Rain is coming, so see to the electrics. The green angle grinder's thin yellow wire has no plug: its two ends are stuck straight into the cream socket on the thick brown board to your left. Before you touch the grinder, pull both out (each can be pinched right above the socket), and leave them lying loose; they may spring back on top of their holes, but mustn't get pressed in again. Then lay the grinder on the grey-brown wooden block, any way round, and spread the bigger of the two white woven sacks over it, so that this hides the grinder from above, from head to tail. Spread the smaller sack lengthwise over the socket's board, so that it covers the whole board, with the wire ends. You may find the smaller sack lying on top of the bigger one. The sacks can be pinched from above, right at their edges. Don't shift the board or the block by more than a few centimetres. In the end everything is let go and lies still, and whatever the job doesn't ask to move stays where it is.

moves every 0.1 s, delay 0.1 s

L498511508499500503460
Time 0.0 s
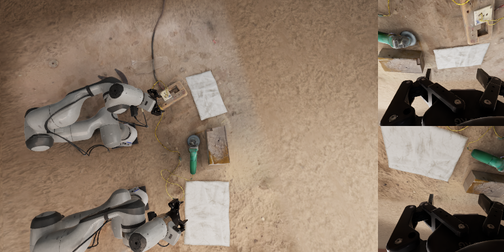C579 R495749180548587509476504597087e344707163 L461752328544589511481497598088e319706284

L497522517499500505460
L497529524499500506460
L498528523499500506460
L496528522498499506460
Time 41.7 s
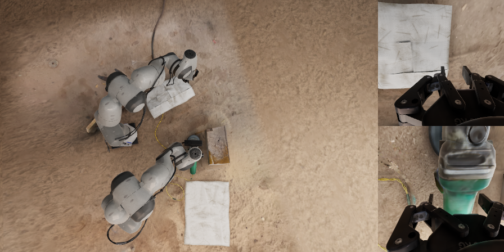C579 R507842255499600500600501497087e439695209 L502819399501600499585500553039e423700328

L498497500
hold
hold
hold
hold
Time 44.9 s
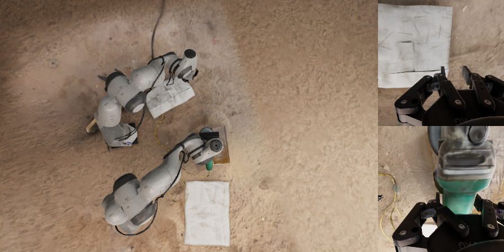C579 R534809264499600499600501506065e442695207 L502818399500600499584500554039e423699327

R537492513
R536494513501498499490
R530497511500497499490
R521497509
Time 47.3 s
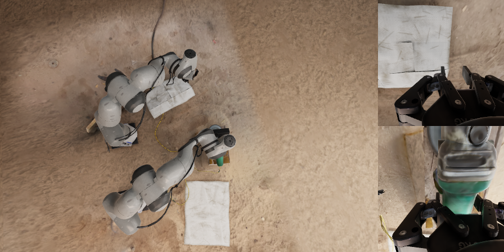C579 R551817270498600499599502511065e455710215 L502818399500600499584500554039e423699327

R504501503501500499523
R503501500500500499517
R502485499500500500508 L502498485500498500500
R502470499 L503496471500496500500
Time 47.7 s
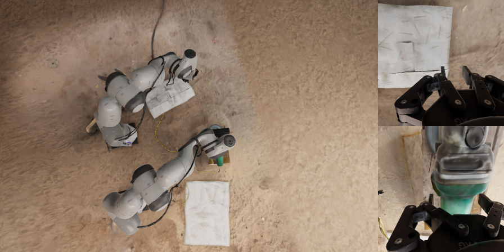C579 R552817271499600500599501511087e455710215 L502818398500600499584501554039e423698326

R499460498 L503494461501495500500
R499463496 L501495464501495500500
R499467496 L501496467500495500500
R500479497 L501497479
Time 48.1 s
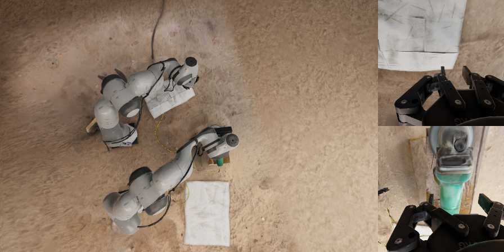C579 R553802271499600500599501512087e452706212 L503816383500600500580500560039e420694320

R497487486499497500500 L502497478500497500500
R497493474499494499500 L501497473500496500500
R496489466500493499500 L503495462500495500500
R496490478501496500500 L502495476500497500500
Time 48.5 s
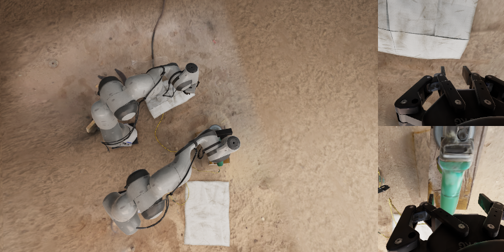C579 R552796264500600500599500517087e450702209 L504814372500600499577501564039e417691316

R495499478500496500500 L500496480500497500500
R496506473500493500500 L501497474500495500500
R495504462500492500500 L503495461500495500500
R496499474500495500500 L502496475
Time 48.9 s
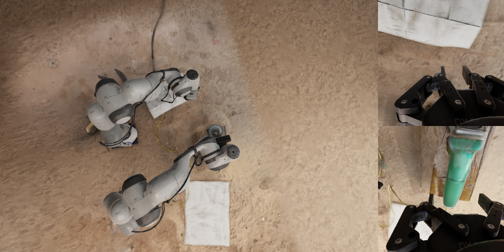C579 R551796253499600500597501526087e447697204 L505812360500600499572501569039e414688312

R495501478500495499500 L501498480501497500500
R495504473500493499500 L502497475500495500500
R495504461500493500500 L503494461500495500500
R496500473500496500500 L501495476
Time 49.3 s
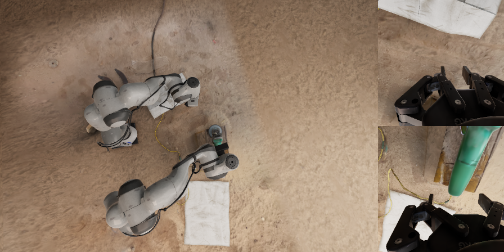C579 R549797241499600500594501534087e444693199 L506811348500600500568500573039e411686308

R496502479500495499500 L500497480500497500500
R495504474500493499500 L502497474500495500500
R494504461500493500500 L503495461500495500500
R496500474500495500500 L502496475
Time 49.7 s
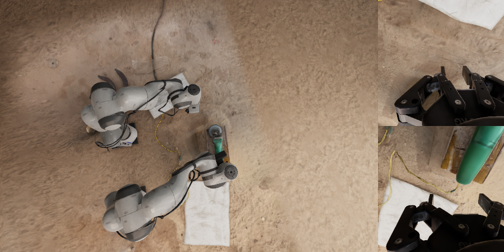C579 R548798229499600500591500542087e442690194 L507809336500600499564500577039e409685305

R496501479500495500500 L501497481500497500500
R495503474499493500500 L502496475500495501500
R495504461500493500500 L503494461500495501500
R496501474500495499500 L501495475
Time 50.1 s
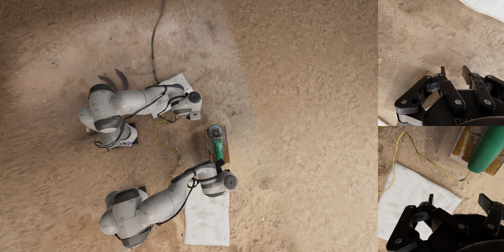C579 R547799218499600500587501550087e440688190 L508808325500600500559500581039e407684302

R496502479500495499500 L500497480500497500500
R495503474500493500500 L501497475500495500500
R494503461500493500500 L504495461500495500500
R496501474500495500500 L502496475
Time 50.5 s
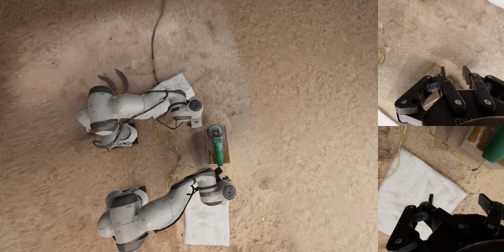C579 R545800206499600500582501558087e438686186 L509806313500600500554500584039e405683300

R495502480500495499500 L501498480500497500500
R496503474500493500500 L503497474500495500500
R494504461500493500500 L505497461500495500500
R496501474500495500500 L503497475500497500500
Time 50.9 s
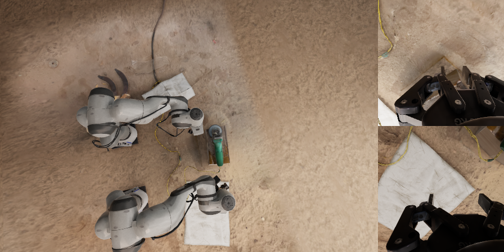C579 R544801194499600500576501565087e436685183 L510805301500600500549500587039e405683298

R496502481500495499500 L503499481500497501500
R496503474500493500500 L505499474500495501500
R494503461500493500500 L507499461500495500500
R496501475500495500500 L505500475500497500500
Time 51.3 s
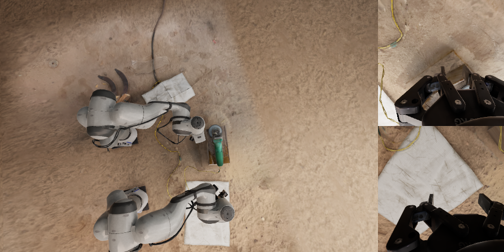C579 R542802183499600500570501571087e435684180 L511804289500600500544500590039e405683296

R496502480500495499500 L505501481500497500500
R495503474500493500500 L508501475500495500500
R494503461500493500500 L509502461500495501500
R496501475500495500500 L506502475500497501500
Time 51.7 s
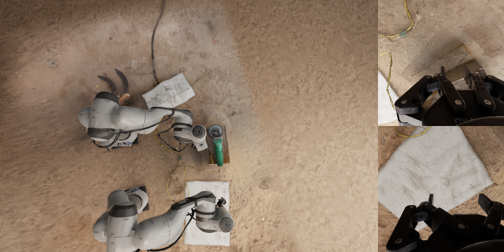C579 R541803171499600500564501577087e434684177 L513804278500600500539500592039e407684293

R496502481500495500500 L507502481500497500500
R495503474500493500500 L508502475500495500500
R495504461500493499500 L509504462500495500500
R497502475500495499500 L507503475500497501500
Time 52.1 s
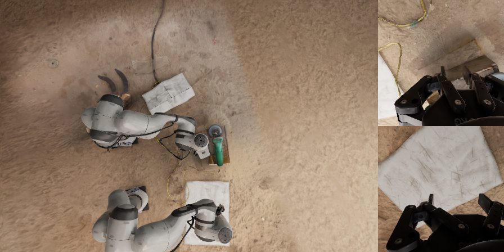C579 R539804159499600500556501583087e434684175 L516805266500600500533500594039e411685291

R497503481501495500500 L507503481500497501500
R496503475500493500500 L509503475500495500500
R495504462500493500500 L511506462500495500500
R497502476500495500500 L508505475500497501500
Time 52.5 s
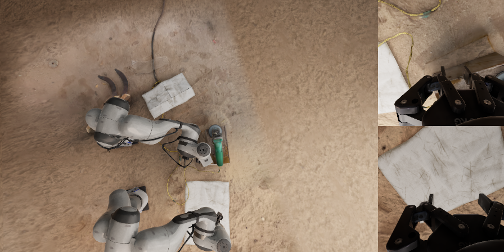C579 R538805147500600500549500587087e434684173 L519807255500600499527500596039e416688288

R498503481501495500500 L509504481500497501500
R497504473500494500500 L510505476500495500500
R495504461500493500500 L511508463500495500500
R497502476500495500500 L508507476501497501500
